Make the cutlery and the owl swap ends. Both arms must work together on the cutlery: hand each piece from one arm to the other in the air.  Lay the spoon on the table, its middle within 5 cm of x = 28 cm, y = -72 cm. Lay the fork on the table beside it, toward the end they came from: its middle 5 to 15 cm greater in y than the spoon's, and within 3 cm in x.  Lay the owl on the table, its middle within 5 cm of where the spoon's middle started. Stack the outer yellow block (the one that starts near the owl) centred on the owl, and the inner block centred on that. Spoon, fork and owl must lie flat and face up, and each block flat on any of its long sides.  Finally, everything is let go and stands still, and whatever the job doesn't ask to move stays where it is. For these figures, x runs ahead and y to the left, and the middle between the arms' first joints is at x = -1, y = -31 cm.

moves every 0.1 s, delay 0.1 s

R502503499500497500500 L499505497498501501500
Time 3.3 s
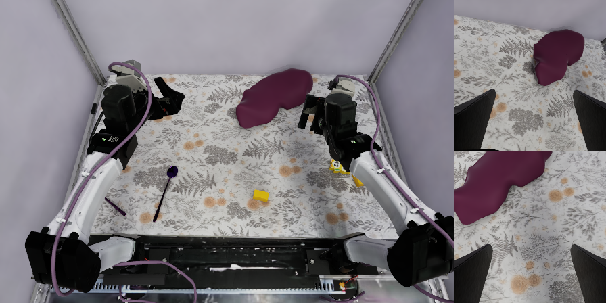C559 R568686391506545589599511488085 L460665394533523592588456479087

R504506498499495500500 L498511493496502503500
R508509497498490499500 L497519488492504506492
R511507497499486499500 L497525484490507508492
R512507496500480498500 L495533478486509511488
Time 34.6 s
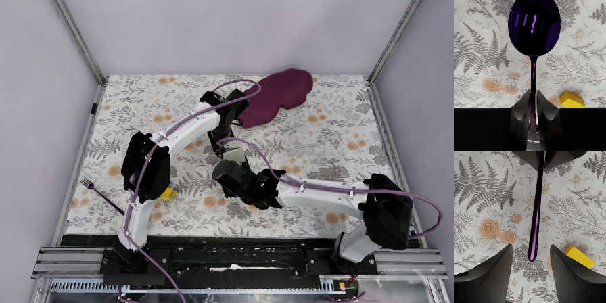C559 R503715350474568568592498538039 L497720375497599515595498531005

R506499507503505503500 L497520500500497503496
R505498507503505503500 L497519499500497503496
R506499506503505503500 L498517499500498502496
R506500506503505502500 L498514499500498502496
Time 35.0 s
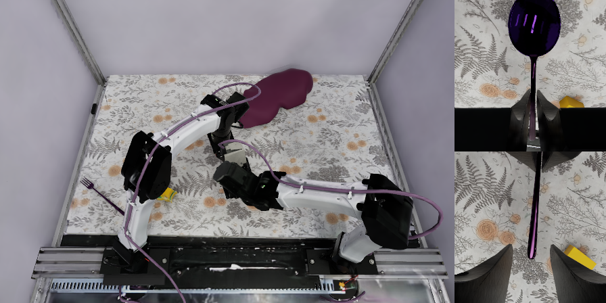C559 R503716351473568568593498538039 L497723375496599516595499532005

R507500506503504501500 L498511499499498502496
R506499506503504501500 L498509499499498502496
R507499506502504501500 L497508499499498503496
R507499506502504501500 L497508499499498503496
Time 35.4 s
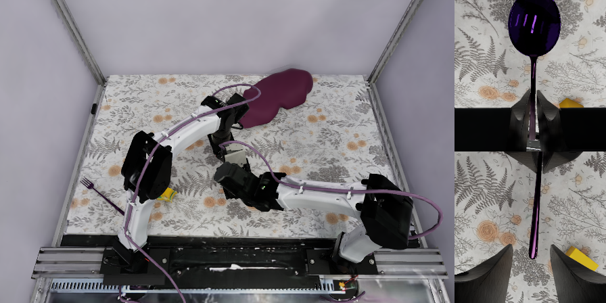C559 R503717351472567569593499538039 L497724375496599516595498532005

R507499506502504501500 L497508499499498503496
R507499505502504500500 L498506499
R508499505502504500500 L498503498
R508498505502504500500 L499501498
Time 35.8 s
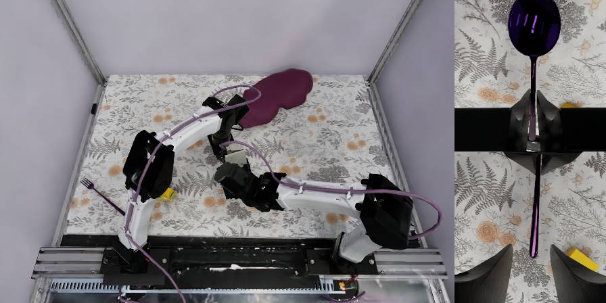C559 R503717351472567569593500538039 L497726376494599515594500534005

R507498505502504500500 L499500498
R505497504502503501500
R502496502
R501496501
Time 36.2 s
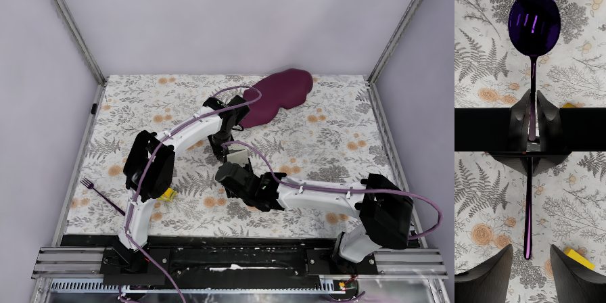C559 R505718352475566570594498535039 L497727375494599515594501534005

R500496500
R499497500
hold
hold
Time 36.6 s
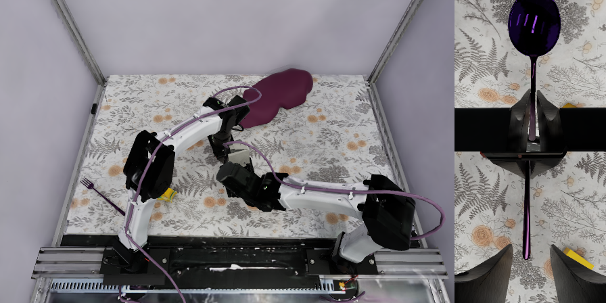C559 R505717352475565571594499534039 L497727375494599515594501534005

hold
R496505502
R494510506499501500500
R492516508
R492523508
R492524506
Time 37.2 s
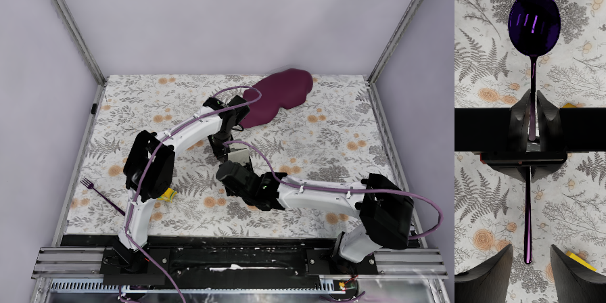C559 R504718354475565572594500533039 L497727375494599515594501534005

R494521504
R496518502
R498517501
R498516500
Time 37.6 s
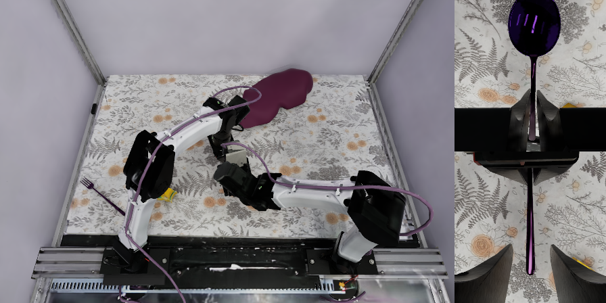C559 R503721355475564572595501532039 L497727375494599515594501534005

R499516500
R499515500498500497500
R500513499498500497500
R500512499498500497500
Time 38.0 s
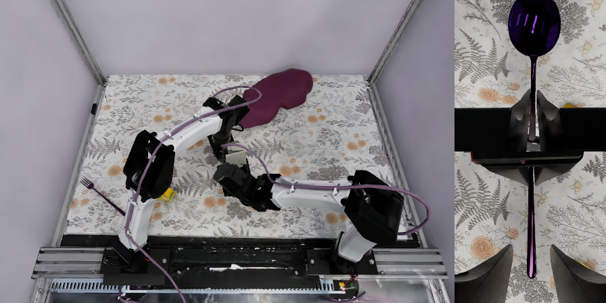C559 R503723355474564572595501532039 L497727375494599515594501534005

R500510499
R500510499
R500509499
R499505499
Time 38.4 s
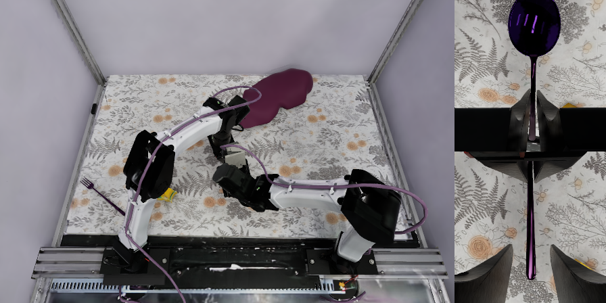C559 R503725355476565572595500532039 L497727375494599515594501534005

hold
hold
hold
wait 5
R499499500500499500461
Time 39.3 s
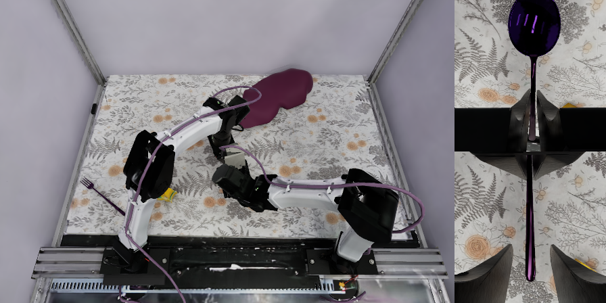C559 R503726355477566571595499532039 L497727375494599515594501534005

R499499500500499500461
R499499500500499500476
R499499500500499500491
R499499500500499500491
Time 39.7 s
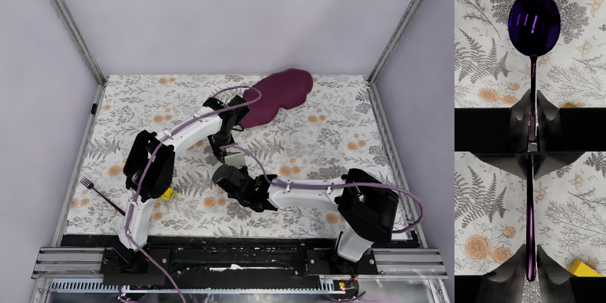C559 R503726355476566571595499532010 L497727375494599515594501534005

R499499500500499500491
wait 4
L500500500500500499522
L500500500500500499522
L500500500500500499520
hold
L501498500
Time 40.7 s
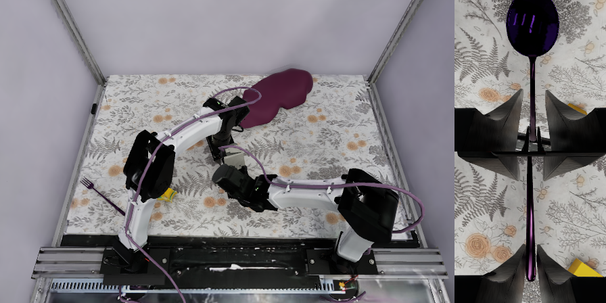C559 R503726355476566571594499533010 L496727375493599515594501534025

L501498500
L501498500
L501491500
L501483500
L495471498502500500500
L490459498503499500500
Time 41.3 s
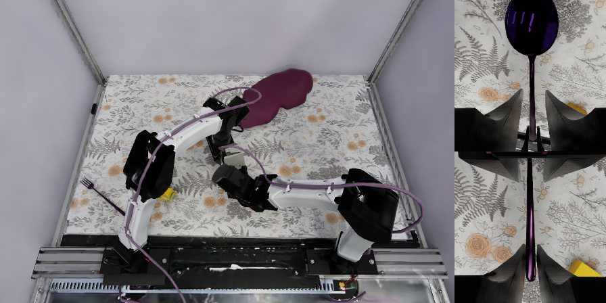C559 R503726355476566571594499533010 L496727375493599514594501534025

R507499501 L471456492507496502500
R514499500 L454458488510493503500
R528499499501502501491 L430472481513488507505
R541499498 L416486481515484509505
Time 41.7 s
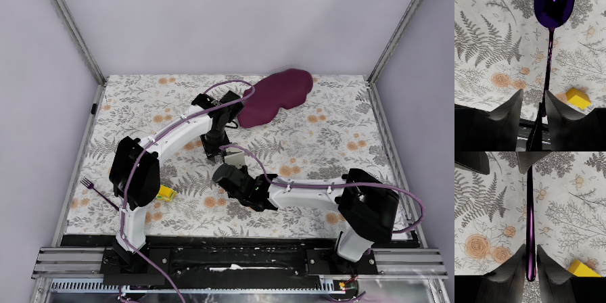C559 R504726355476566571594499533010 L490715370494598519594499535025

R555499496500503500491 L411497483517482511505
R561498497500504501491 L413501488519482511500
R571500495500505500491 L414501490520482512500
R580503493499505499491 L413500491521482513500
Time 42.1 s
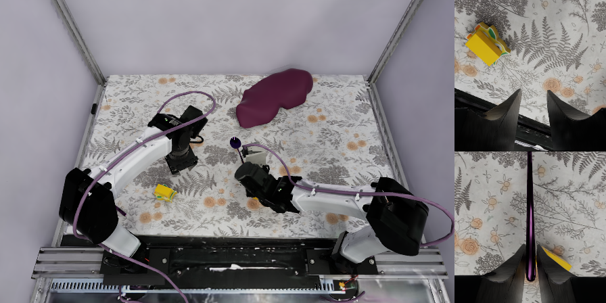C559 R517724355479565573596500528010 L465713360484595528589501546028

R586505492498505498491 L412499490520482514505
R589507490497504497491 L411499489519483516505
R589511488496503496491 L410500487517484517506
R587515485494502495491 L410502486515485518500
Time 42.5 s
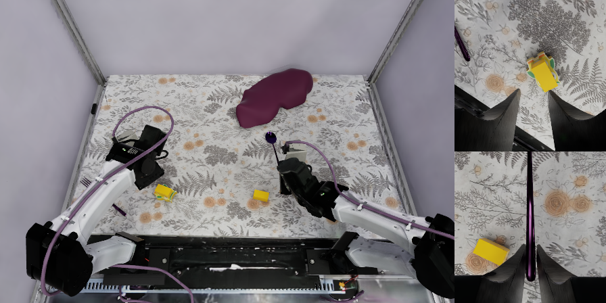C559 R547721356486562577599503515010 L436713352468585541576498564031

R585518482492500495491 L416510487512487518505
R581520481491498495491 L424517489511489518500
R576522480491496496491 L444527496508492517500
R569522481491493498491 L459532502507495515500
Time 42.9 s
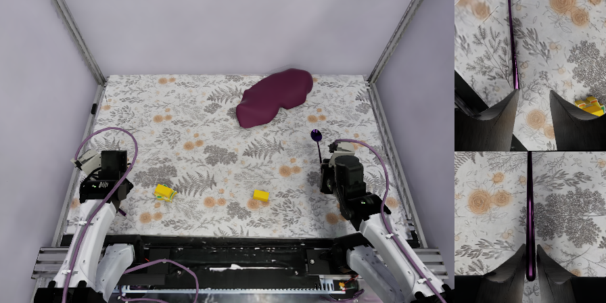C559 R580719356502561579600501497010 L411719344450574544564498577034

R557527484492490500491 L476527511506498512500
R547529488494487502491 L483522514506498509500
R528533496498485503491 L487512515506497507500
R518532503502485502491 L489508513505497505500
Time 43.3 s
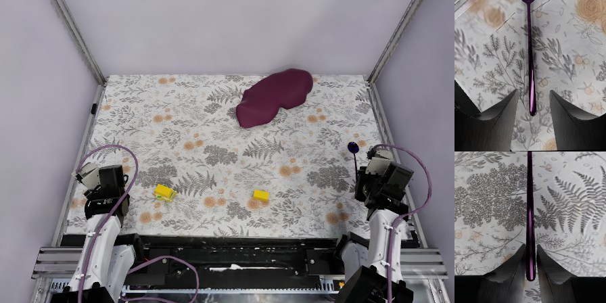C559 R605726349509570571599500487010 L405730343444569545563501577034

R506528509506486500491 L490505510504497504500
R498526509507489499491 L491504508504497504500
R494522508507491499491 L492503506503497503500
R493518507506493500491 L492503504502497503500
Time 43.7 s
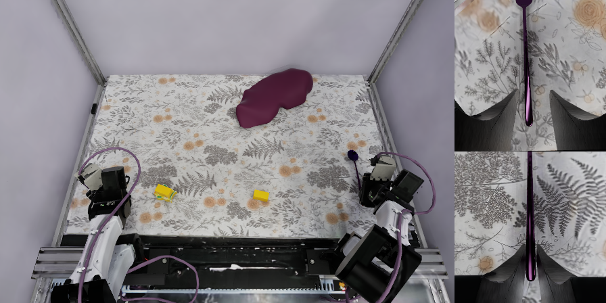C559 R610736349503572570600501494010 L405733344443567548563499577034

R493514506506494501491 L492501504501497503500
R492512504505495501491 L492500503500497503500
R491510502504495502491 L492499503500497503500
R490509501503496502491 L493499502500496503500
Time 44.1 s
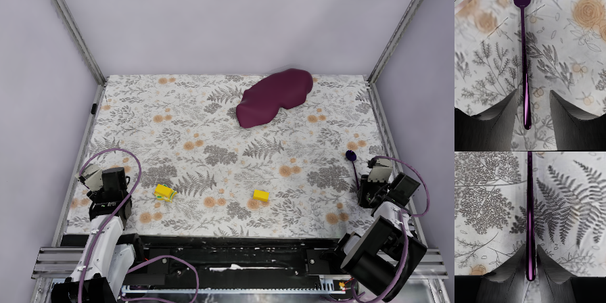C559 R611739350503570571600500495010 L405734345443566548564499577034

R490508501503496503491 L493499502500496503500
R489508499502496503491 L493499501500496503500
R488508498502496504491 L494498502501497502500
R488507498501496504491 L496497502
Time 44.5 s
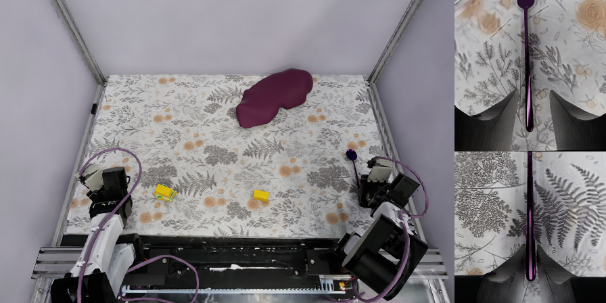C559 R611740351504569573600498496010 L404735345441566546562501578034

R487508498501496504491 L497497502
R489506498501496504491 L498498501
R492504499501497502491
R496500501
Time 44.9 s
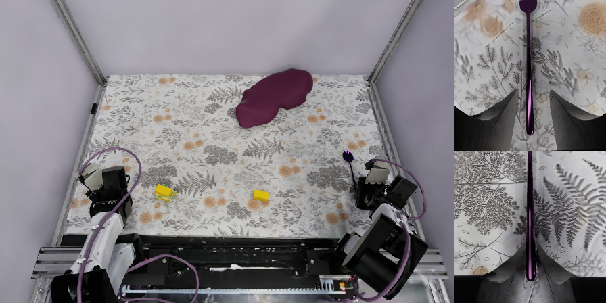C559 R609741350501569573600501497010 L403734345439565546561501579034

hold
hold
hold
hold
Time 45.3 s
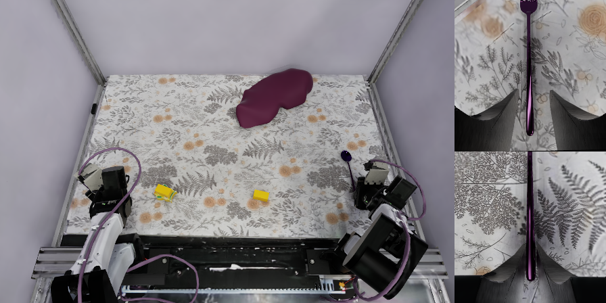C559 R608742350499568574600502499010 L402734345439565546561501579034

hold
R501500500500500500522
R501500500500500500522
R500500500500500500520
hold
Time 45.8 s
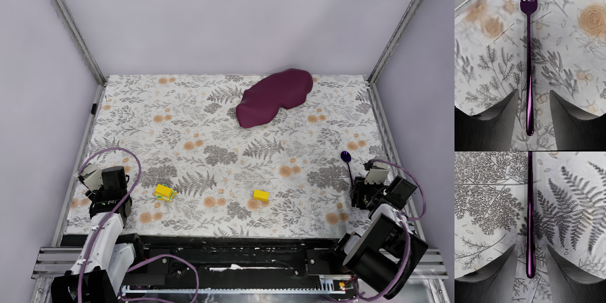C559 R608741351499567574600502500030 L402734345439565546561501579034

hold
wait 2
R500494498 L498506499
R500487497 L496511498499499499500
R498475496499499500500 L496517498
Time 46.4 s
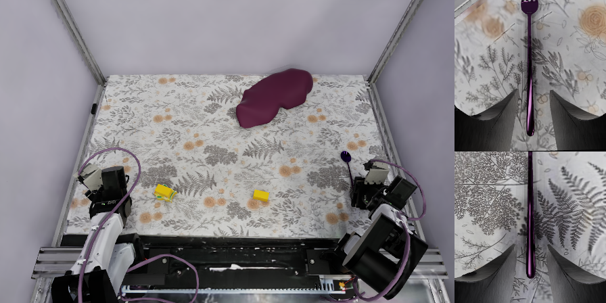C559 R608741350499567574600502500031 L402734345439564546560501580034

R497464496499498500500 L498520500
R485458495499490501500 L500518503
R471459491498483502500 L500514505
R448470488496475504507 L500508507502503501500
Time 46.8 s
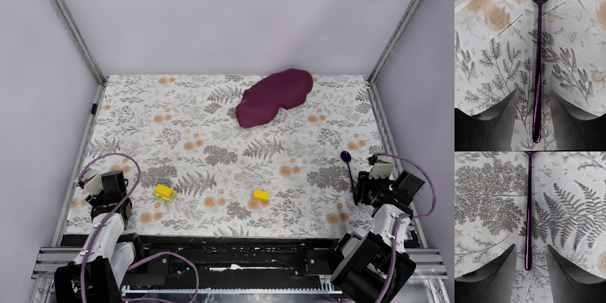C559 R608729351499565576600498503031 L401741343439567542558502581034

R431478488495470505507 L500506507503502501500
R417488489494465505509 L500504506502502501500
R416493490495465504505 L501505504
R419496492496466503507 L501504503
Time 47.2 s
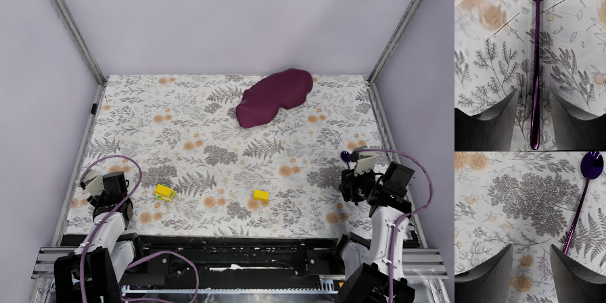C559 R592722351479565573595498530039 L401742344438566544558501581034

R423495494497469502500 L501503501
R428495497497471501507 L502504500
R431492502499473500505 L502504499
R433492508501475500507 L502504499
